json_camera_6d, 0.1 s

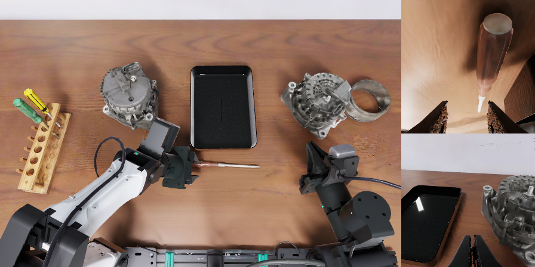R 240 31 624, -19 -82 53, 98 -19 6, 0. L -14 96 765, 56 18 81, 10 -98 15, 34. Camera 797, -1 -34 -94
{"right": {"position": [0.240, 0.031, 0.624], "rotation": [-0.051, -0.533, -0.845, 0.980, -0.190, 0.061], "gripper": 0.000}, "left": {"position": [-0.014, 0.096, 0.765], "rotation": [-0.820, 0.005, 0.572, 0.101, -0.983, 0.154], "gripper": 0.034}}

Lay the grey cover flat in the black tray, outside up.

{"right": {"position": [0.240, 0.031, 0.624], "rotation": [-0.051, -0.534, -0.844, 0.980, -0.190, 0.061], "gripper": 0.000}, "left": {"position": [-0.027, 0.065, 0.718], "rotation": [-0.822, -0.204, 0.531, 0.265, -0.964, 0.040], "gripper": 0.039}}
